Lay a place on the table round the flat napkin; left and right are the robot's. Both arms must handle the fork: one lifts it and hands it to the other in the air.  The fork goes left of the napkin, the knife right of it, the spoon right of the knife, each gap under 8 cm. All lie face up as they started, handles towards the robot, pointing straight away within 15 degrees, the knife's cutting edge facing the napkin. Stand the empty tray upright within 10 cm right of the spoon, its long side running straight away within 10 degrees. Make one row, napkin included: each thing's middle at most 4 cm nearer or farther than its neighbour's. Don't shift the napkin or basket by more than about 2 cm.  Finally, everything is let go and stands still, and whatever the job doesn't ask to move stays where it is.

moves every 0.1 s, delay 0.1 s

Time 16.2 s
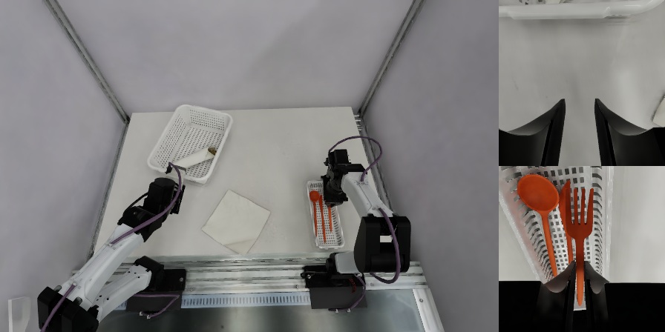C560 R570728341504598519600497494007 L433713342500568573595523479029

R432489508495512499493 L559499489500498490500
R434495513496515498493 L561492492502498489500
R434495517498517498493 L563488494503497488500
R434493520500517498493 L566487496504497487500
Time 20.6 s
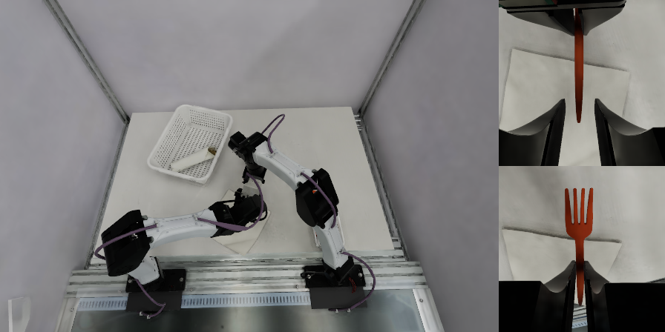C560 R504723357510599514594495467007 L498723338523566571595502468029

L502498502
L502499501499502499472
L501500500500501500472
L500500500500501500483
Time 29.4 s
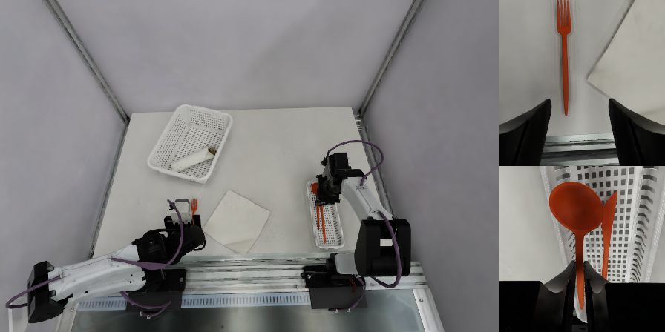C560 R561730343484595527598519492007 L447721318504565575600492501060

R443497481496494500493 L484483496495502509500
R453511487497498500493 L488491495495502507500
R465523493 L490496495495502506500
R483532498499505499493 L493502494495503505500
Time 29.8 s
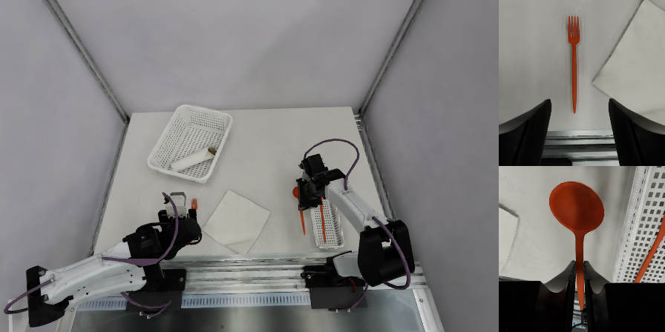C560 R544729337480596522598519504007 L445713319501566575600496502060

R493535502500505499493 L494504493495503504500
R498527506503504500493 L496505493496502503500
R498521509505502501493 L497505494496502503500
R498514509505501501493 L497505494496502502500
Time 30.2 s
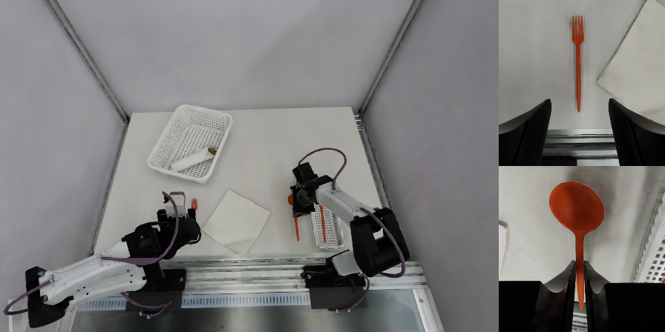C560 R541738335483597518598518500007 L444713319500566575600499502060

R498511508504501501493 L497504495496501502500
R499507506503501500493 L498504495497502501500
R500506504 L499503496497501501500
R501503502 L500502498
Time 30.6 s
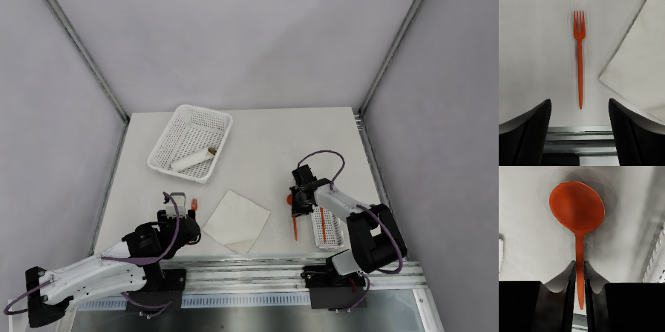C560 R541742336482596521598519500007 L443714318500568573600500501060

R501502501
R501502501
R501502500
R502502500
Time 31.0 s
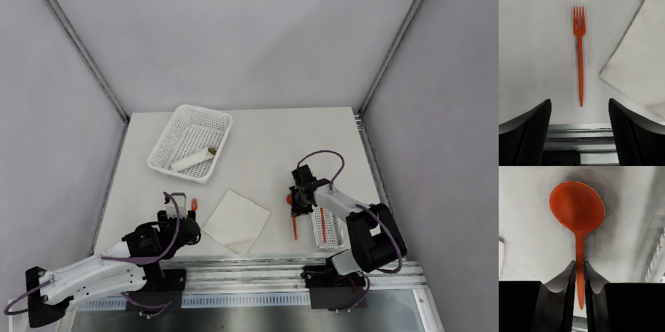C560 R540743337482596522598519500007 L443714318500569572600500500060

hold
hold
hold
hold
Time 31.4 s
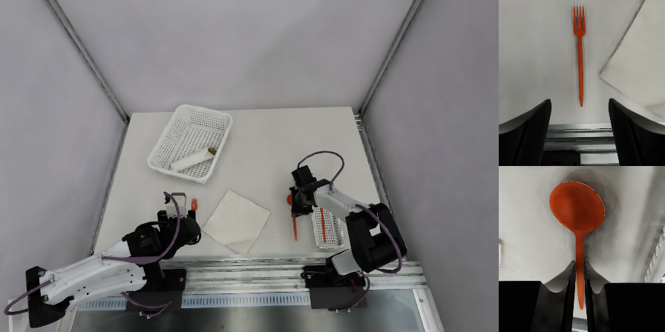C560 R541743337482596522598518500007 L443714318500569572600501500060

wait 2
R500499500500500500514
R500499500500500500513
R500498500500500500512
R500497500
R502484500
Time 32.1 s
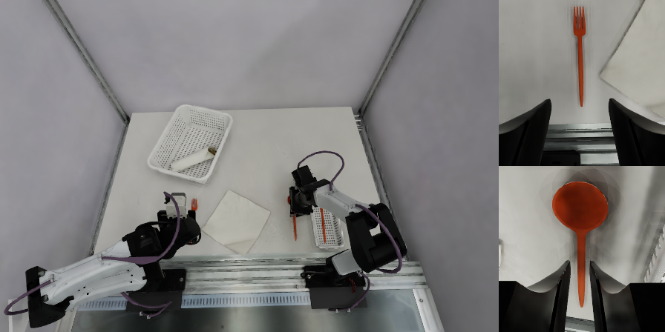C560 R541743337482596522598518500019 L443714318500569572600501500060

R505471500
R513450499
R518434499501500499500
R539447490500502492500
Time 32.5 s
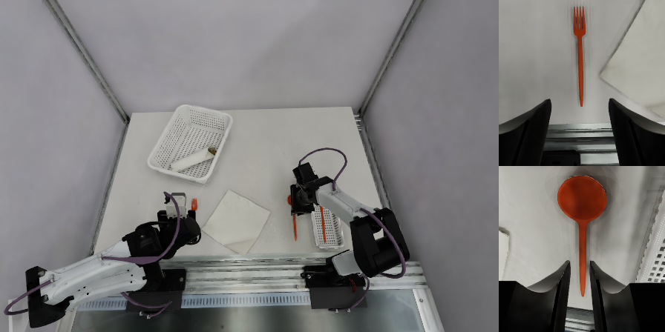C560 R541739337482596522598518500019 L443714318500569572600501500060

R556469477496502486500
R563496468493502484500
R562508468492501484500
R548513473493498489500
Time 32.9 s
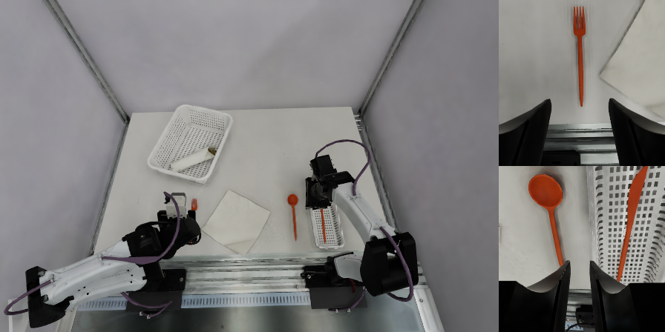C560 R556726336492596527599510493019 L443714318500569572600501500060

R537510480495497492500
R524506488498496496500
R517503491499496497500
R509500495500496498500
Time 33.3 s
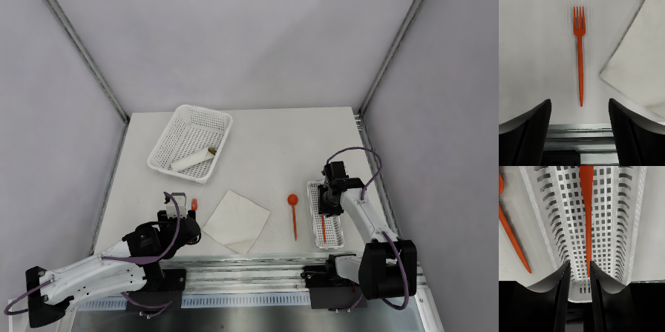C560 R566729332499597522600503491019 L443714318500569572600500500060

R506498498500496499500
R504498499500497499500
R504498499
R503498499
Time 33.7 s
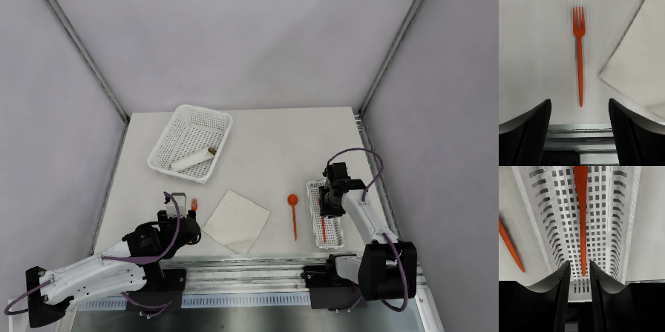C560 R567730331499598522600502493019 L443714318500569572600500500060

R503498499
R502498499
R501498499
R501498499
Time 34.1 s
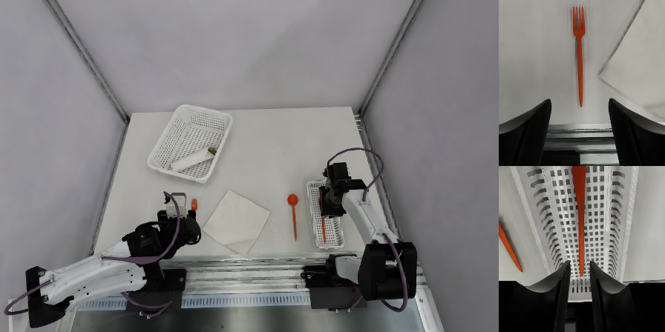C560 R568730331500598522600502494019 L443714318500569572600500500060

hold
hold
hold
hold
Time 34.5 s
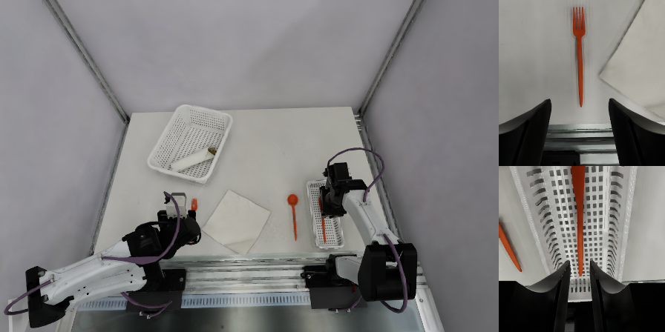C560 R568730330500597522600501495019 L443714318500569572600500500060

hold
hold
hold
hold
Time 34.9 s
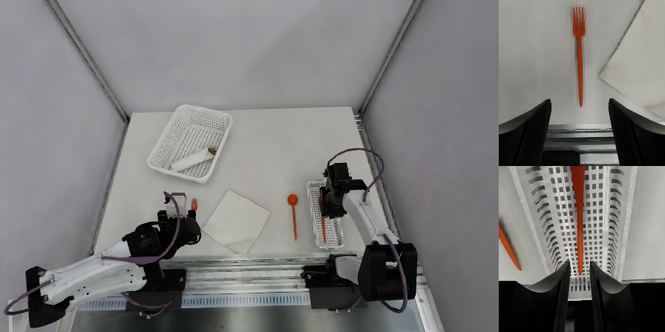C560 R568730330500598522600501495019 L443714318500569572600500500060

R499499502
R500510501
R500519501
R500526500
R500524500
R500522502
R500519505
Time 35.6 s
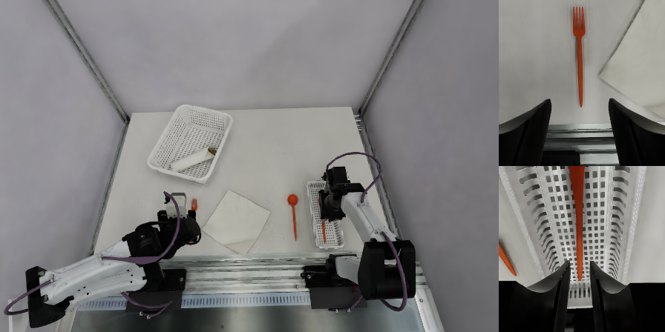C560 R568734329500598521600501495019 L443714318500569572600500500060

R500520503
R500519502
R500517501
R500516502
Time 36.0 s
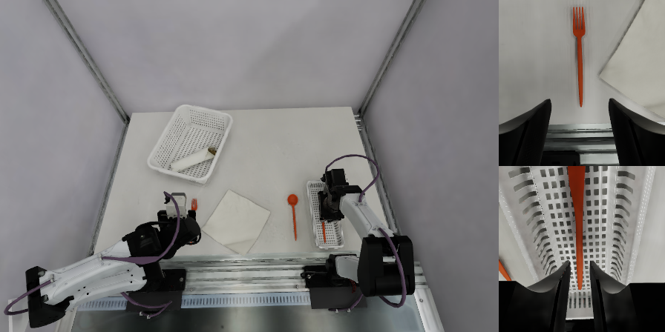C560 R568738329500598521600501495019 L443714318500569572600500500060

R500517501
R500517500
R500514500
R500510500
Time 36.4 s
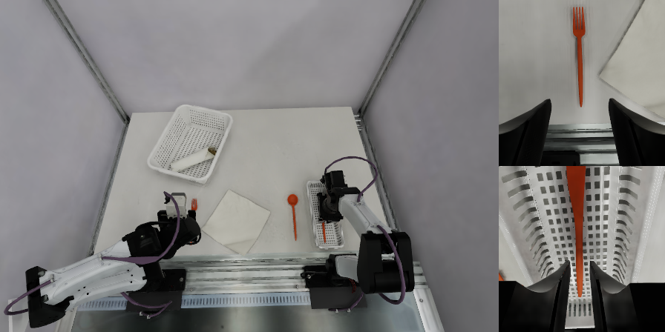C560 R568741329500598522600501495019 L443714318500569572600500500060

R500508501
R500507500
R500507499
R500508498
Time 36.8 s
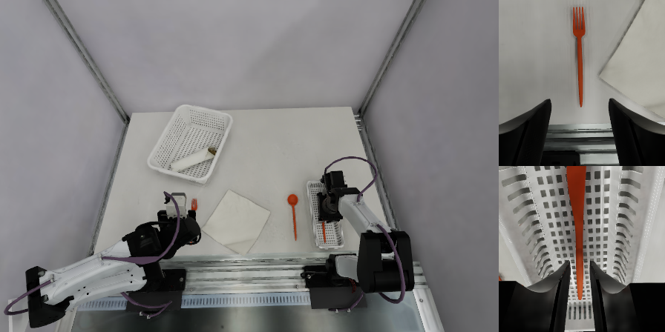C560 R568741330500597523600501495019 L443714318500569572600500500060

R500507498
R500504499
hold
hold
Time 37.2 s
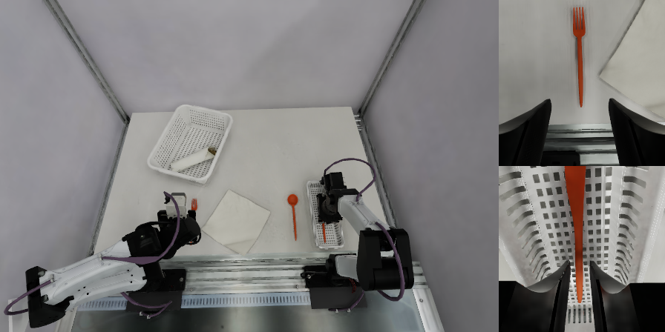C560 R569743329500598522600501495019 L443714318500569572600500500060

hold
hold
hold
R500500499500500500480
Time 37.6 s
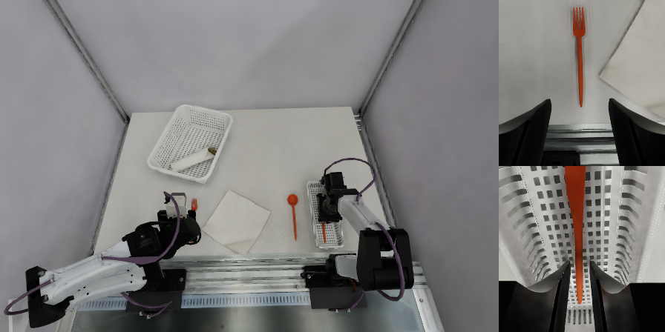C560 R569743330500597522600501495019 L443714318500569572600500500060

R500500499500500500480
R500500499500500500489
R500500499500500500493
R500500499500500500493
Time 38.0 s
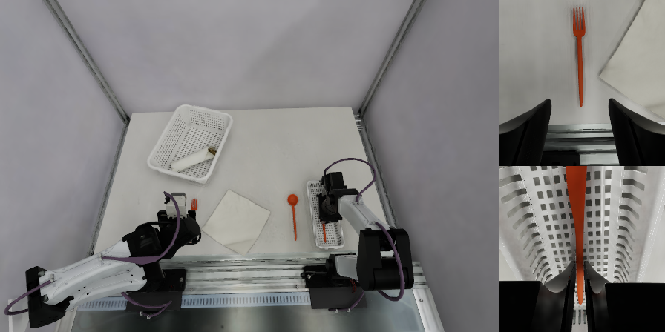C560 R569743330500597522600501495007 L443714318500569572600500500060

R500500499500500500493
R500489499
R500479499
R497460500
R495443503
R476447503500499500493
R458461496498498500493
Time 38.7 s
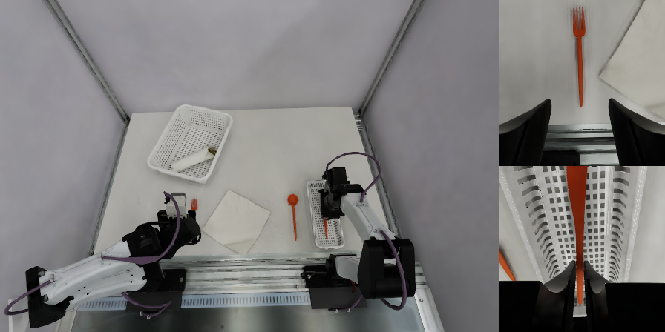C560 R568733332500597525600502495007 L443714318500569572600500500060

R441483490495497500493
R437495490495500499493
R438501497497503498493
R437503502499504498493
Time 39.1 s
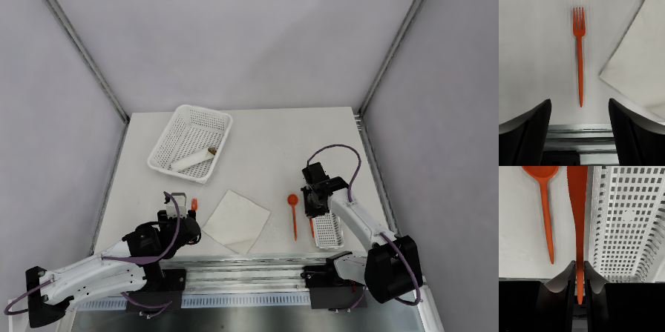C560 R550727329497597522600502505007 L443714318500569572600500500060

R446511505501505499493
R454518508503506500493
R468524510504507500493
R476526511505506500493
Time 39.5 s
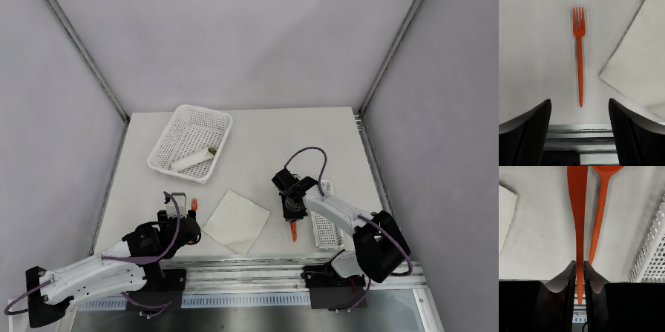C560 R535733328499598518600500506007 L443714318500569572600500500060

R483524510505505500493
R488522507504503500493
R491516507504502500493
R492512506504502500493
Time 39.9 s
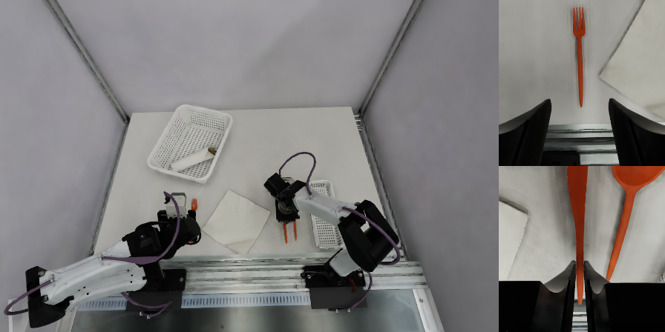C560 R530740329499598519600500503007 L443714318500569572600500500060

R494508505503501500493
R494506503503501499493
R496504502
R497503501
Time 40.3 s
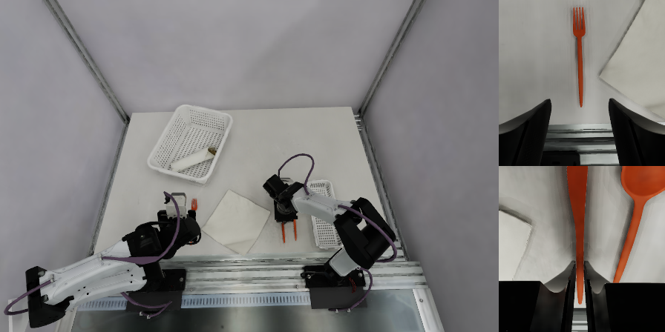C560 R529743330498598521600502502007 L443714318500569572600500500060

R498502501
R499502501
R499502500
hold
